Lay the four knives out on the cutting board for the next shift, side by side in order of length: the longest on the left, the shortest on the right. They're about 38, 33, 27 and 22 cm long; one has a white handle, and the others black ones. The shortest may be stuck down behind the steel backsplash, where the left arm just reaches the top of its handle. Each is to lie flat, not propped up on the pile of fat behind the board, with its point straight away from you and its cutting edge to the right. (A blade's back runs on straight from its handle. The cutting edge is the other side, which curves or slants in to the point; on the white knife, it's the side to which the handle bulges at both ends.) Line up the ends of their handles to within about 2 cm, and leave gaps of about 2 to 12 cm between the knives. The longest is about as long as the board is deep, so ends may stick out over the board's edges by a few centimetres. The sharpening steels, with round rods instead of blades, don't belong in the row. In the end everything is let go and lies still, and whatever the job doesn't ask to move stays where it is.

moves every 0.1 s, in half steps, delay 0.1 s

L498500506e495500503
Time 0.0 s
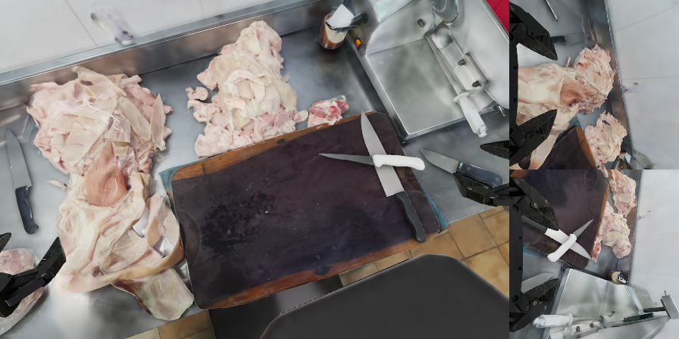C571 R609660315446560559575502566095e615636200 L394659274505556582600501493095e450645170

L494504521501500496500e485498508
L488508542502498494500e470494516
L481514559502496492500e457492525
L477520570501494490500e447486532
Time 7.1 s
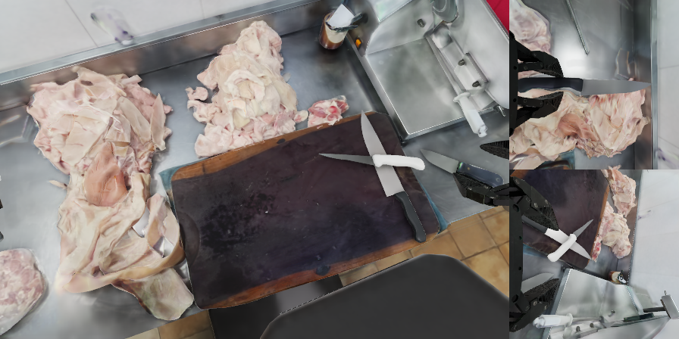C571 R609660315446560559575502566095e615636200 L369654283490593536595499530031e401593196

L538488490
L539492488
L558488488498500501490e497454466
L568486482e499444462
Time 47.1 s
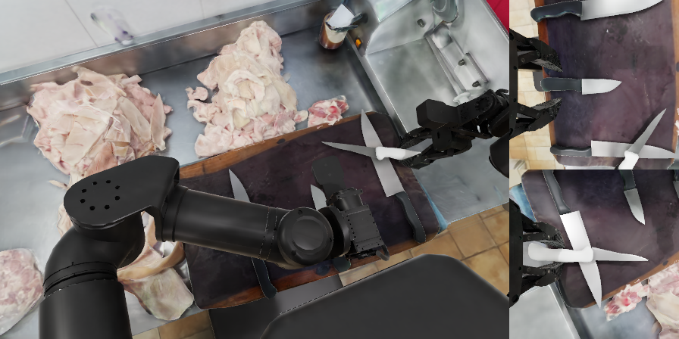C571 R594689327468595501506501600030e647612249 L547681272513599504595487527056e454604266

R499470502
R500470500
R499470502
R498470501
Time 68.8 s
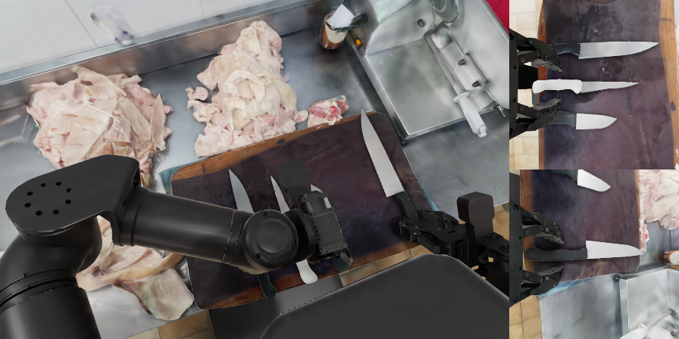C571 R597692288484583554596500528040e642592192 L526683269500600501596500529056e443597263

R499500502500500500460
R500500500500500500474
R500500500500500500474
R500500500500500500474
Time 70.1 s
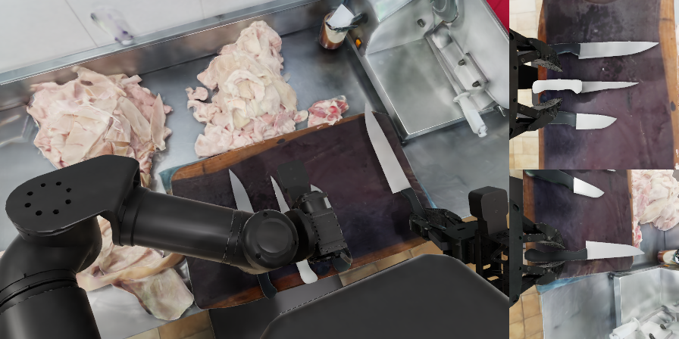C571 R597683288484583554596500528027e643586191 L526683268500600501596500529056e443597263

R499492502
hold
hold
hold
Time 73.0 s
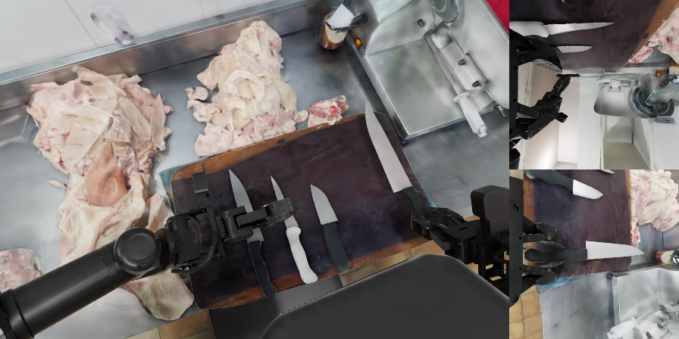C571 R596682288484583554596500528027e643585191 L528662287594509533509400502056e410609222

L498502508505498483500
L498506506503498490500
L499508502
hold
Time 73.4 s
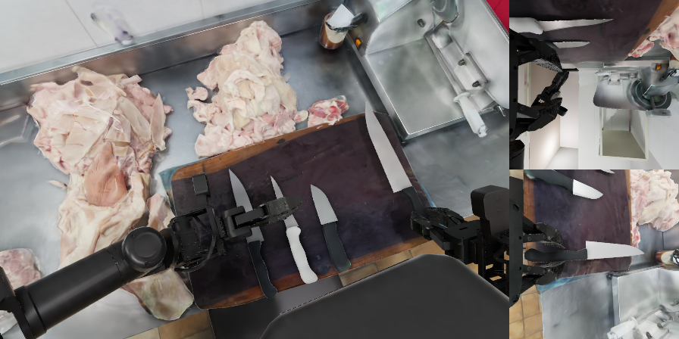C571 R596682288484583554596500528027e643585191 L528662288594500533500400499056e412612223

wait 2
R491504495498500506490e499500498
R465508486494500521490e494508492
R433508474488504542490e486516485
R407496475485508558490e481526480
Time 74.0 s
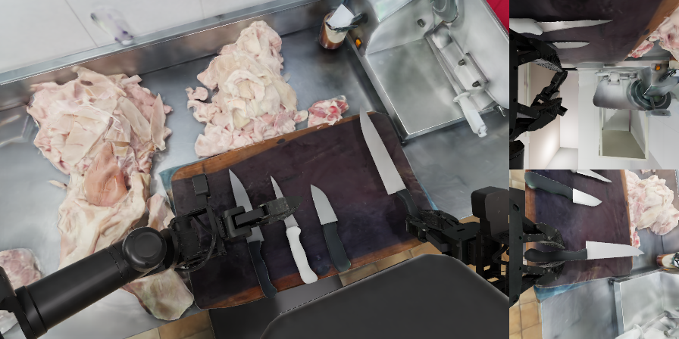C571 R591682286475582551595512528027e642586190 L528662288594500534500400499056e412613223

R397478482486508569490e477532479
R399458496491508572490e476534481
R419444508496510565490e476532481
R440446512499510552490e479526486
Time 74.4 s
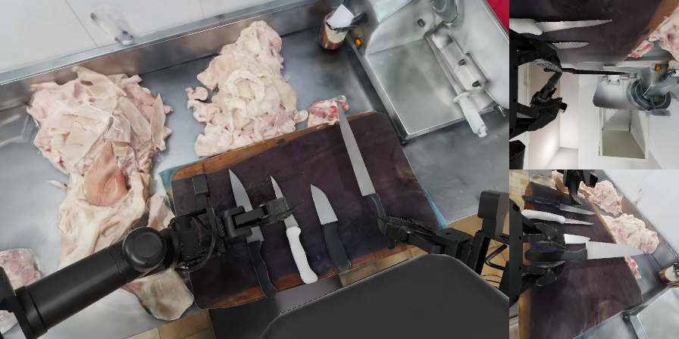C571 R568674283437562547576562520027e638592186 L528662288594500534500400499056e412613223

R468462511501506534490e486516490
R486486504500502515490e495508496
hold
hold
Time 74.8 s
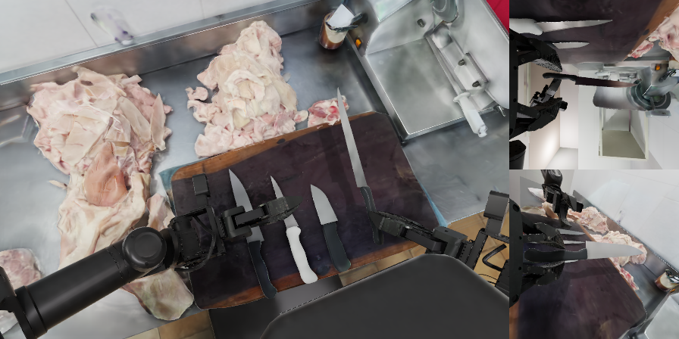C571 R564670285430552549567572518027e636595185 L528662288594500534500400499056e412613223

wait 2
R482500497497498512490e502514507
R438498492487494536490e508550531
R391490489477486564490e516588565
R371474494470480581490e518610597
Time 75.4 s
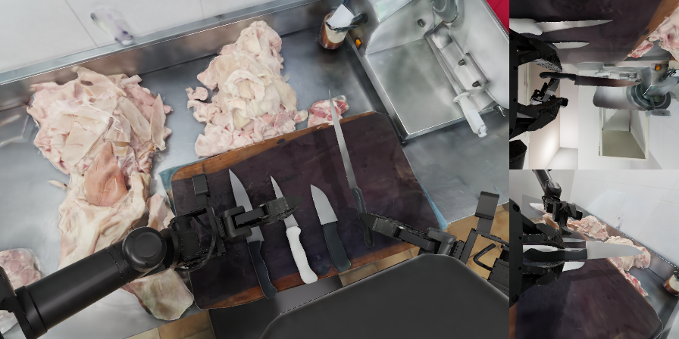C571 R556669283421542544552584514027e637600189 L528662288594500534500400499056e412613223

R387462502471478579490e515604613
R419458512476480562490e509580607
R455472512485486537490e505550576
R481488509496492515490e502522536
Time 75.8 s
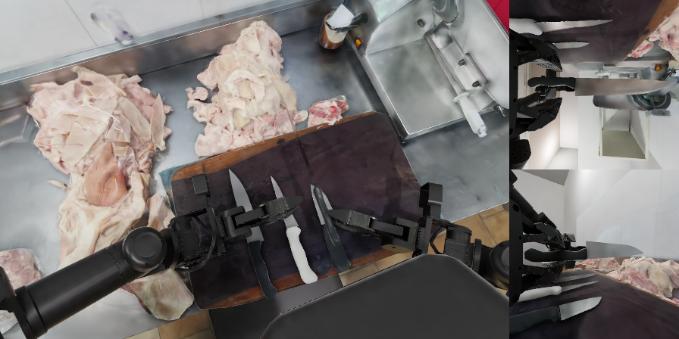C571 R537663283404505528505600499027e639617206 L528662288594500534500400499056e412613223

R494498500
hold
hold
hold
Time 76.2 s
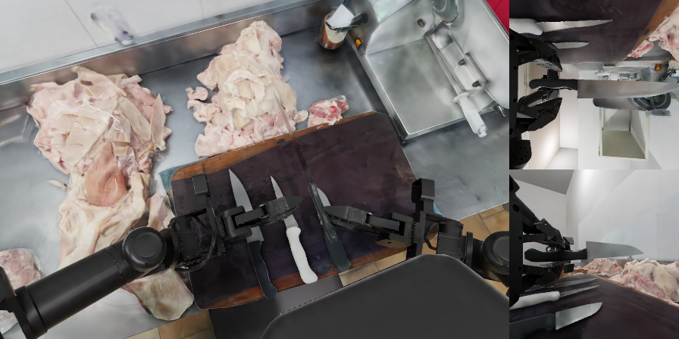C571 R535662283403502526501600498027e639620210 L528662288594500534500400499056e412613223

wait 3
L504500501500500500494
L510500503500500500494
L513502504500500500495
L515502504
L513502504
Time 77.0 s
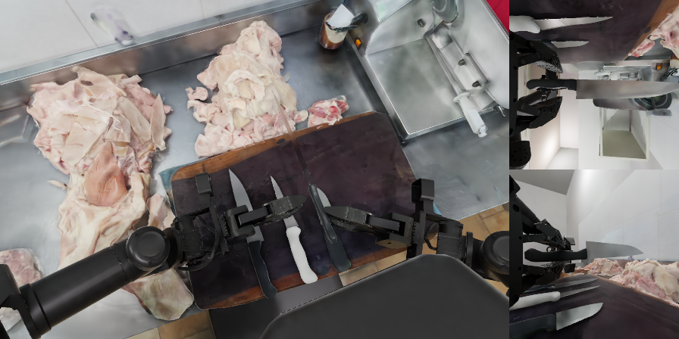C571 R535662283403501526501600498027e639620210 L531662289594500534500400499051e413613224

L512500503
L510502503
L510502503
L510502503
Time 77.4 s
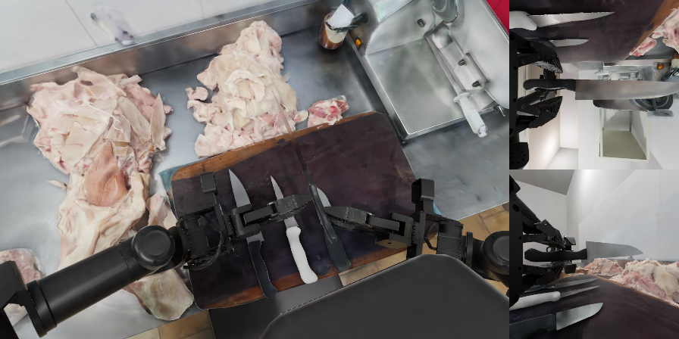C571 R535662283403501526501600498027e639620210 L532662289594500533500400499051e414614225

L509502505
L507502504
L508502502
L504502501
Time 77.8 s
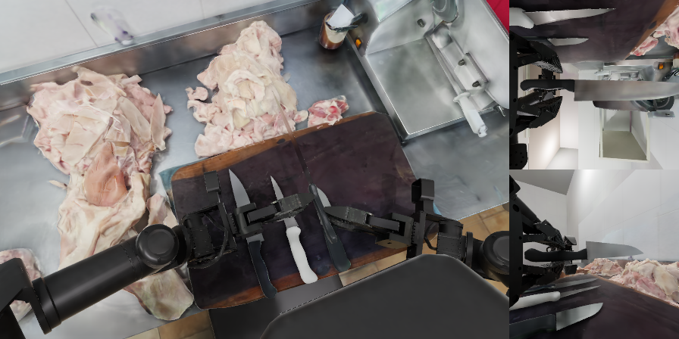C571 R535662283403501526501600498027e639620210 L534662290594500533500400499051e415615226

L504500501
L505500504
L508500502
L508502502
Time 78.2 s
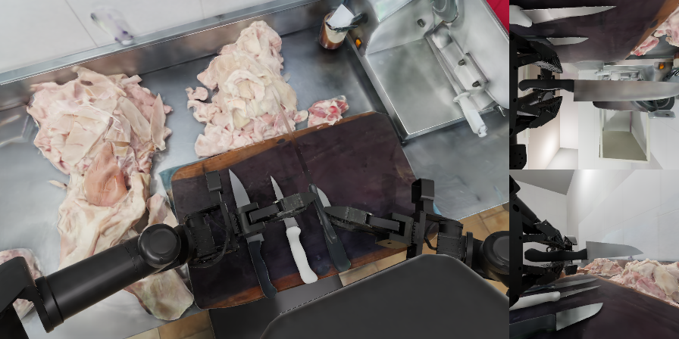C571 R535662283403501526501600498027e639620210 L535662290594500534500400499051e416615227

L508502502
L507502504
L505500504
L506500502
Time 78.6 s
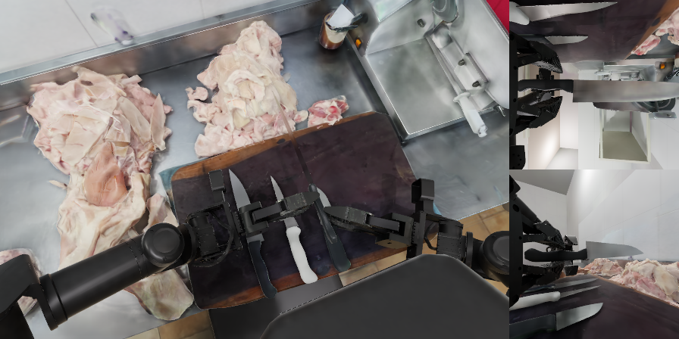C571 R535662283403501526501600498027e639620210 L537662291594500533500400499051e416616227

L504500501
L504500501500502500460
L502500501500502500460
L500500500500500500460
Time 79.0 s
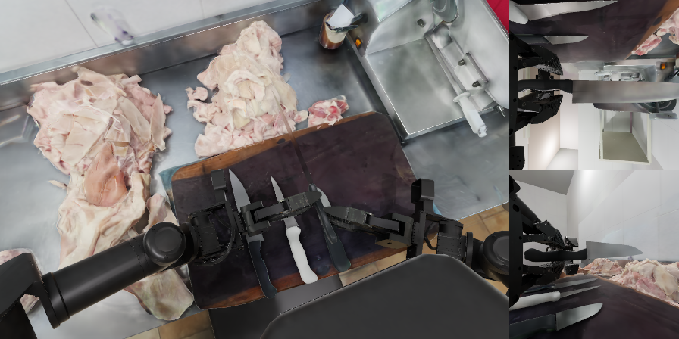C571 R535662283403502526501600498027e639620210 L538662291594499533500400499028e417616228

L498504499500500500473
L498504499500500500473
L498504499500500500473
R500498500500500500526
R500498500500500500526
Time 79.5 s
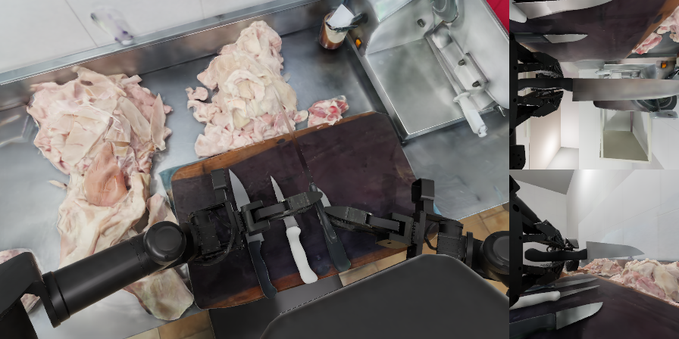C571 R535662283403502526501600498028e639620210 L538662291594499533500400499028e417616228

R500498500500500500523
R504506501501502498510
R504508501 L502494501
R502506501 L502494501
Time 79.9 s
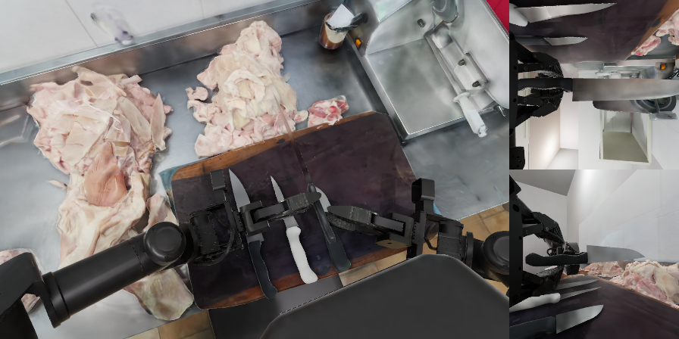C571 R535661283403501526500600498052e639620210 L537663291594500533500400499028e417617228

R501504502 L502494501
R501504502 L502494501
L502494501
L502496501
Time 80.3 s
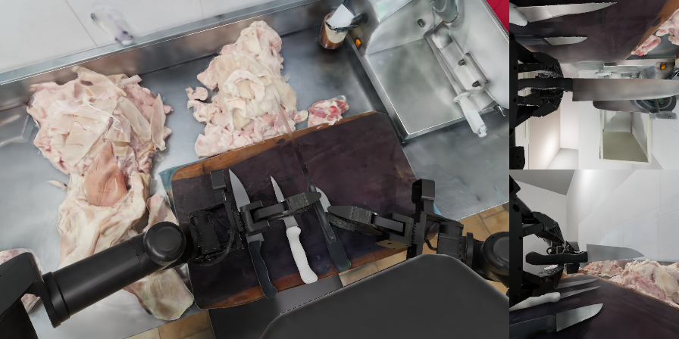C571 R535662283403501526501600498052e639620210 L537663291594500533500400499028e417616228

hold
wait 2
L493500496
L485500494
L470502489
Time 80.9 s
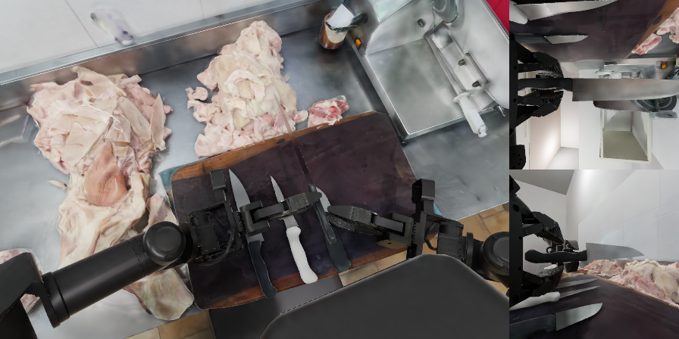C571 R535662283404501526501600498052e639620210 L537662291594499533500400499028e416616228

L458504486
L459502484497500512490
L463498483492498519490
L466490480490500526490
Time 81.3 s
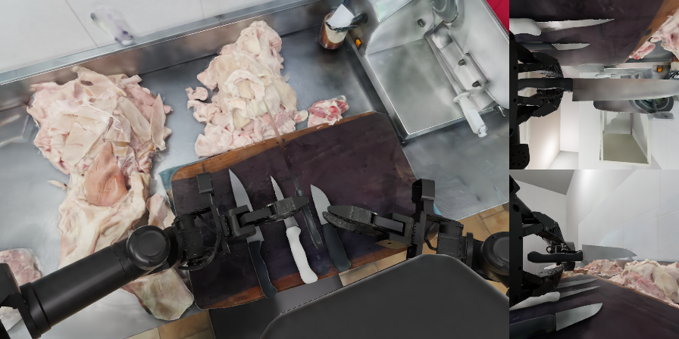C571 R535662283404501526501600498052e639620210 L530663288594504533505400500028e412612223

L466494475488500534490
L458492473489500536490
L451494467490500535490
L449500467489500536490e476462445
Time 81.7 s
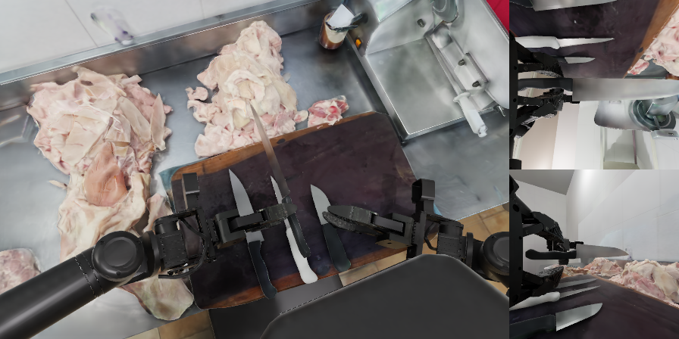C571 R535662283404501526501600498052e639620210 L520663282589533531531406510028e405601214

L450504465489500536490e482468449
L451502467490500535490
L449506467489500536490
L451510469489500536490
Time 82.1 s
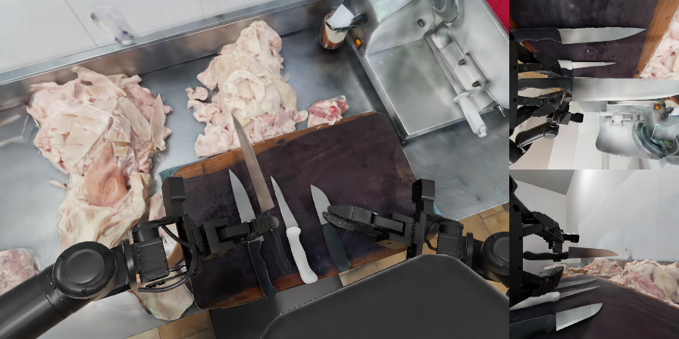C571 R535662283404501526501600498052e639620210 L511665275579555528553417517028e402595206

L453512470490500535490
L453516470489500536490
L453518470489500536490
L455520470487500536490
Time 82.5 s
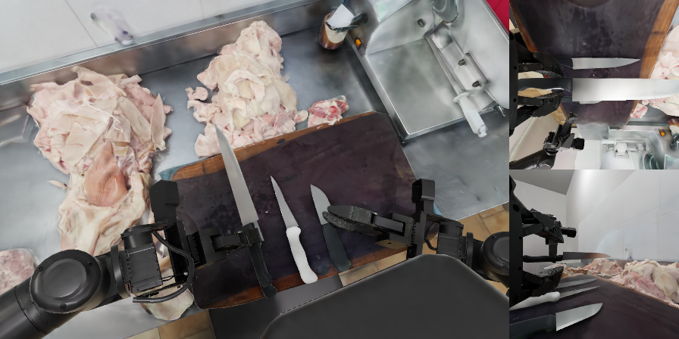C571 R535662283404501526501600498052e639620210 L501668269561576522573435523028e401591203

L455524470487500536490
L457528469487500536490
L458530467487500536490
L460532467487502536490
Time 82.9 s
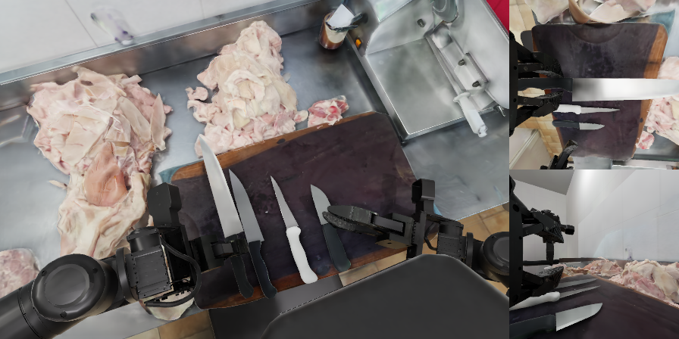C571 R535662283404501526501600498052e639620210 L491673263538591514587459528028e401591205

L460534467487502536490
L467532472487500536490e511528541
L472530475486500535490e516532553
L487532482488502528490
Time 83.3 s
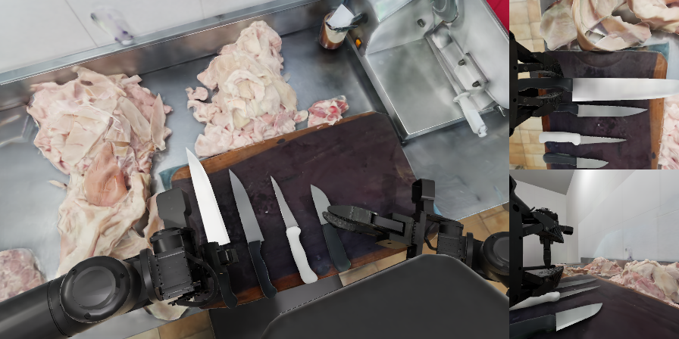C571 R535662283404501526501600498052e639620210 L483680257512599506594486531028e402594212

L489536488491502522490
L492542491494500513490
L495546494
L495542494
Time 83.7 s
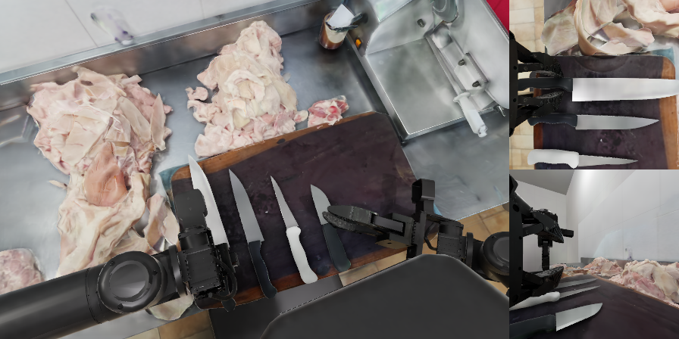C571 R535662283404501526501600498052e639620210 L482686256500600501595499530028e406598220

L495536494e505500512
L495524496e502492513
L492514500
L494508500499500502514
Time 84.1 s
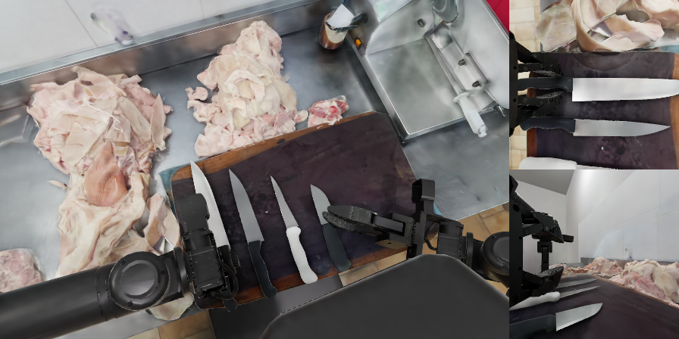C571 R535662283404501526501600498052e639620210 L482692255500600501595499530028e406599222

L494506498499500502513
L494504498499498502511
L494504498499498502505
L494504498
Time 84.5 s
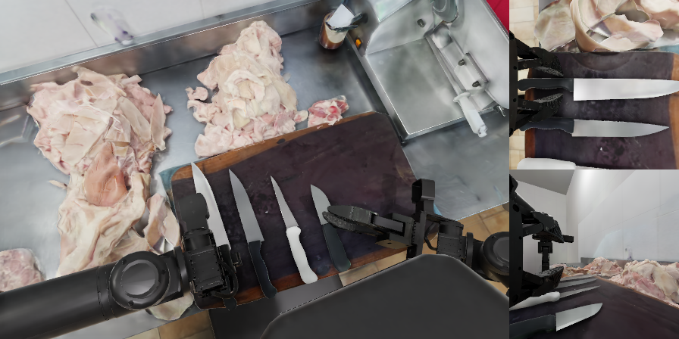C571 R535662284404501526501600498052e639620210 L482692255500600501595499530039e406599222

L495504496
L495504496
L496482499500500500517
L498460499500500500517
L501448504502500501513
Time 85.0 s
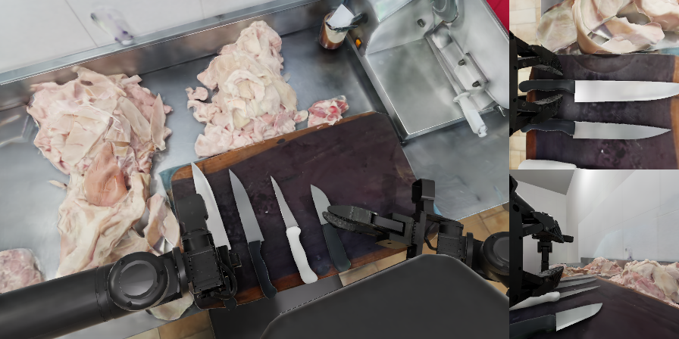C571 R535662284404501526501600498052e639620210 L481691254500600500595500531047e406598222

L503448505502500501505
L501466504e494474505
L500486506e496482505
hold
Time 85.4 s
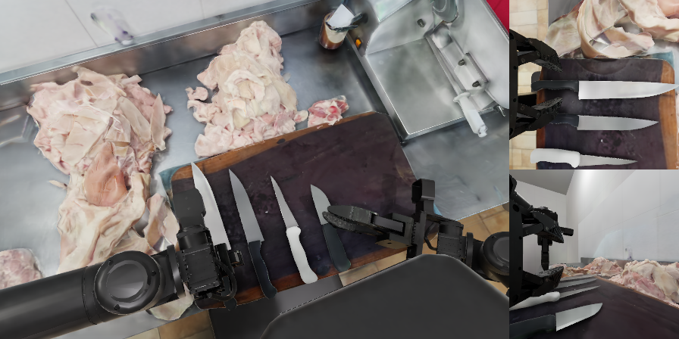C571 R535662284404501526501600498052e639620210 L481683255499600500595501531056e405594222

hold
hold
L496488501501500498539
L490476499501500498539
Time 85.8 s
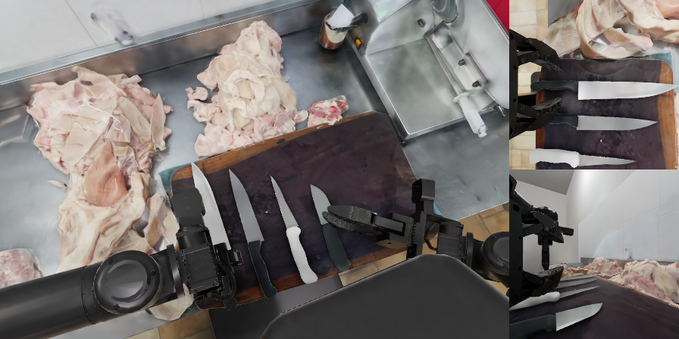C571 R535662284404501526501600498052e639620210 L481682255499600500595501531059e405593221

L476452503502500501531
L467434505502500501514
L462426510
L459428511e486450456
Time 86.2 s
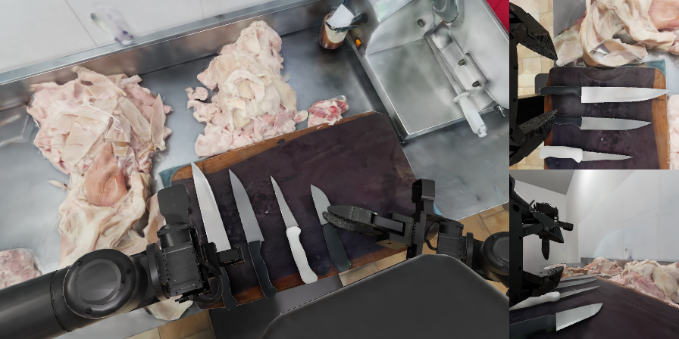C571 R535662284404501526501600498052e639620210 L476673254500600499595500530095e402588216

L468444509e491460468
L476460510
L488480505
L494492505
